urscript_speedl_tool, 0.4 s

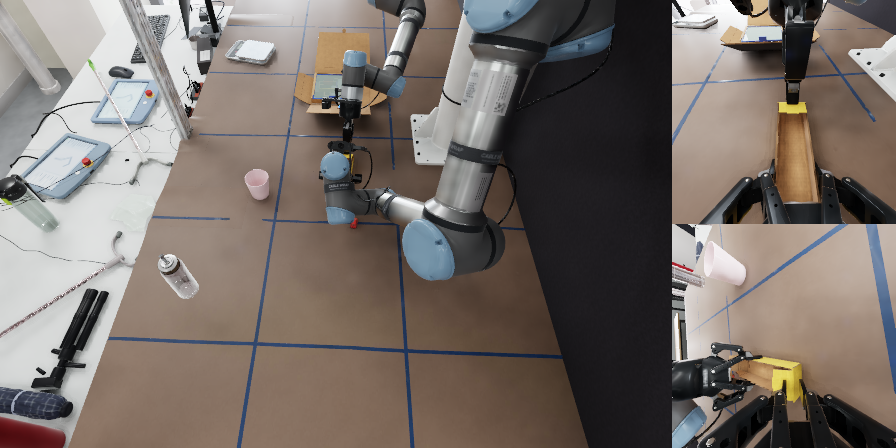R 33 977 1002, -8 82 -56, 12 57 81, 22. L 16 1006 888, 8 82 57, 99 0 -14, 55. Camera 1020, 0 82 57, 100 1 0

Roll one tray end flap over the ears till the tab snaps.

speedl(in_tool([0.002, -0.008, 0.006, 0.00, 0.00, 0.00]), a=5) # right
rq_move(188) # right
speedl(in_tool([0.000, 0.000, 0.000, 0.00, 0.00, 0.00]), a=5) # left
rq_move(214) # left
